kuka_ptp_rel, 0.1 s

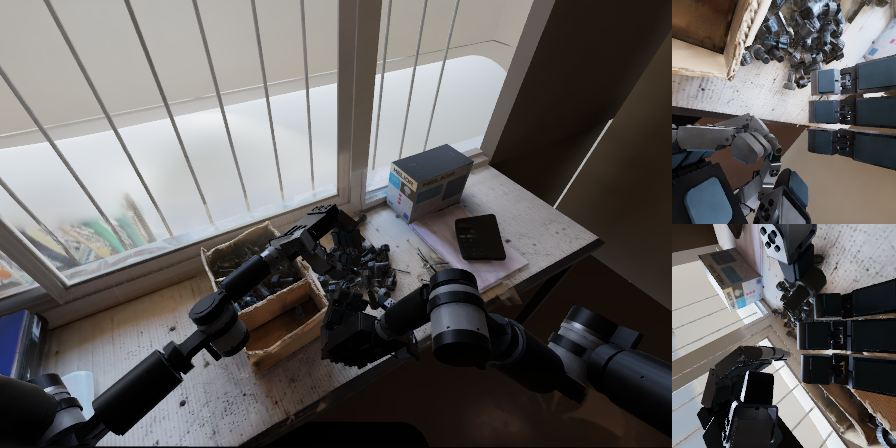R joints 136 -78 -139 -104 -133 -101 85, 425 -79 153, 99 -14 -3, -12 -91 39, 12, tips -112 -70 127, -101 -102 124, -64 -101 117, -43 -121 112. L joints -94 -74 -67 92 -129 -4 -100, 462 -36 227, -43 -57 -70, 90 -27 -33, 33, tips -113 68 129, -101 104 130, -79 123 128, -55 142 121. Torso joints 10. Base. Camera 40 1 779, 71 0 -71, 0 -100 0

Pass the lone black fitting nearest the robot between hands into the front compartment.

R: PTP_REL {A1 0.21, A2 -0.19, A3 -0.11, A4 0.09, A5 0.00, A6 -0.36, A7 0.00}
R: GRIP(10.2)
L: PTP_REL {A1 0.14, A2 -0.74, A3 -0.24, A4 -0.41, A5 0.24, A6 -0.31, A7 0.48}
L: GRIP(31.9)
